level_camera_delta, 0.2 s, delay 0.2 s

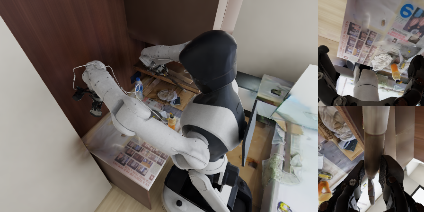R 40 787 1055, 43 80 43, 67 -60 44, 24. L -323 721 634, -14 99 2, 16 0 99, 117. Camera 1099, 0 74 67, 100 0 0

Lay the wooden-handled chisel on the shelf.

R521471527504490492482 L500500500500500500501
